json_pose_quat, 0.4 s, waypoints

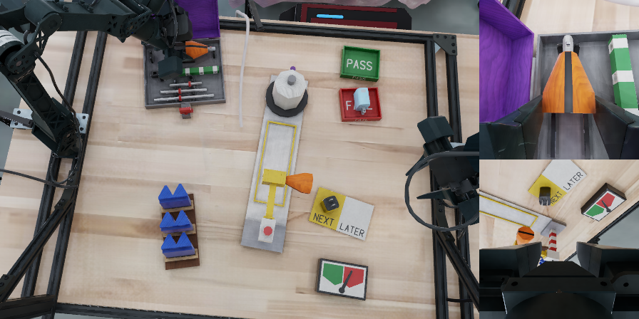R -81 -287 241, -24 52 -82, -91 -42 0, 41. L 272 197 36, 16 -55 -82, -98 -17 -8, 42. Camera -258 27 964, 26 2 -97, 8 -100 0
{"right": {"position": [-0.081, -0.287, 0.241], "rotation": [0.161, -0.804, 0.514, 0.254], "gripper": 0.041}, "left": {"position": [0.272, 0.197, 0.036], "rotation": [0.160, 0.722, -0.624, 0.252], "gripper": 0.042}}

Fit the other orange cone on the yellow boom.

{"right": {"position": [-0.081, -0.288, 0.240], "rotation": [0.160, -0.804, 0.514, 0.254], "gripper": 0.042}, "left": {"position": [0.271, 0.197, 0.068], "rotation": [0.160, 0.722, -0.625, 0.251], "gripper": 0.000}}
